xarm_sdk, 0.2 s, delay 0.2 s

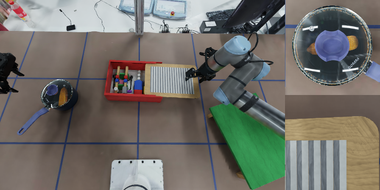R 549 -326 85, 1 22 -97, -5 -97 -22, 87. L 456 530 238, 0 0 -100, -100 0 0, 76. Camera 188 -20 788, 36 -1 -93, 0 -100 1
right.set_servo_cartesian([548.8, -326.2, 85.4, -167.1, 0.2, -2.9])
right.set_gripper_position(840)
left.set_servo_cartesian([455.9, 529.9, 238.0, 180.0, 0.0, -90.2])
left.set_gripper_position(740)

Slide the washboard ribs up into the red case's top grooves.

right.set_servo_cartesian([548.9, -322.5, 83.2, -167.0, 0.2, -2.7])
right.set_gripper_position(850)
left.set_servo_cartesian([455.8, 529.7, 238.0, 180.0, 0.0, -90.2])
